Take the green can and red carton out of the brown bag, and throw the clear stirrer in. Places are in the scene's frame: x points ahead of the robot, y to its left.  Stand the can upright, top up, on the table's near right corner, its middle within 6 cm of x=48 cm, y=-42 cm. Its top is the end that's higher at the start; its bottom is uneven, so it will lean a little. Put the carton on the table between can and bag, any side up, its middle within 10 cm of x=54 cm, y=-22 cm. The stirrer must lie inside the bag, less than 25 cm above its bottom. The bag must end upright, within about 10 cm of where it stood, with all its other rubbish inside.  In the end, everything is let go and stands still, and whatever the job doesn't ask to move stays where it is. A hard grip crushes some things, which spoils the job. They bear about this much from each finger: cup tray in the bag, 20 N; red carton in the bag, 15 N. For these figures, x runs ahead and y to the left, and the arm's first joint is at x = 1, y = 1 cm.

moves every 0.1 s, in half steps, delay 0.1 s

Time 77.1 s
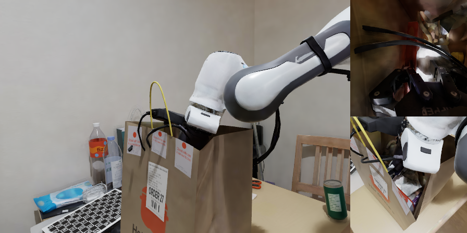C508 R495567386461592496568532566039e624471348

R496506529513508495500
R495506537518510495500
R494504543520510493500
R495504548524510491500
R497506542519510491500
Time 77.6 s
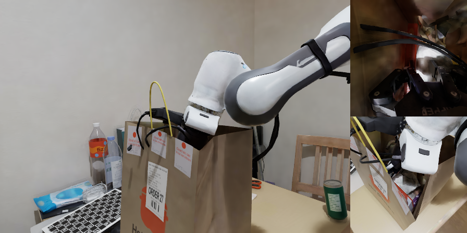C508 R494567388461592502569528567039e624470348

R500506535515508491500
R502506527511508494500
R503506523509508495500
R502506520506508496500
R502506520506508496500
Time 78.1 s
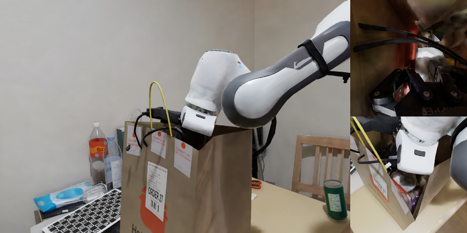C508 R494567391464593506570523567039e621468346

R501506518506506496500
R502506512503504497500
R503506503
R502506501
R503504499
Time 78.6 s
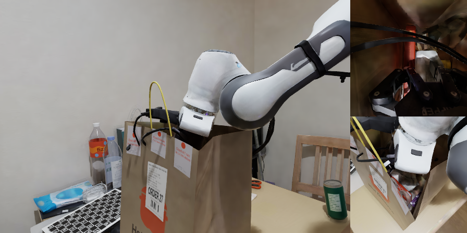C508 R494567393465593510573520566039e619467345

R501504498
R500504496
R500502496
R500502496
R500502496
R500502496
R500502496
R500502496
R498502506504500500500
R496502515510502498500
R494502524515502496500
R495500531518500495500
R498496534521498492500
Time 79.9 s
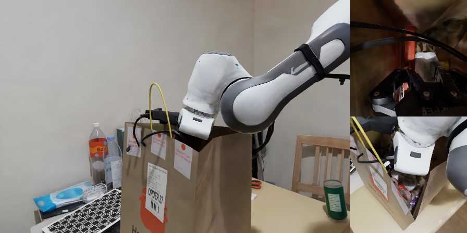C508 R493568395466593513573517566039e617467345

R501494538522496490500
R504496530517498490500
R504496521509500493500
R503496512506500496500
R502496510
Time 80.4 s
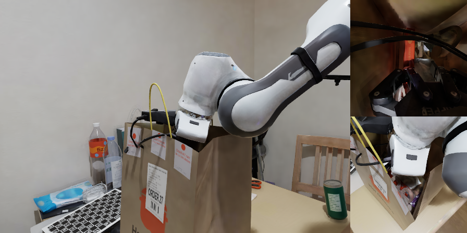C508 R493567399469593521572509569039e614465344

R501494507
R501494507
R500494504
R498494504
R499494502
